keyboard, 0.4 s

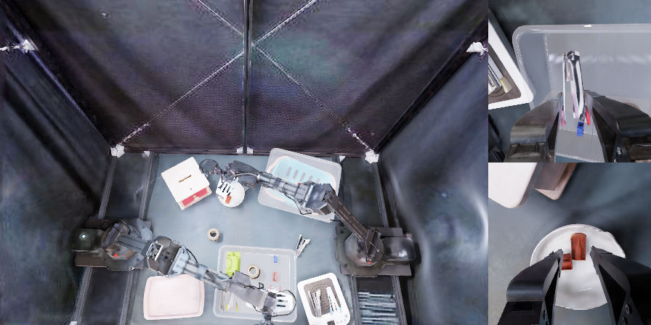R -68 1205 456, -22 97 1, 43 9 90, 28. L 120 1157 28, 27 96 -1, -96 27 7, 24. Camera 1250, 1 90 44, 100 -1 0

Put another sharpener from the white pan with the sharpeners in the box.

R> f3 w1 L> d26 f29 s3 q1 l2 x24
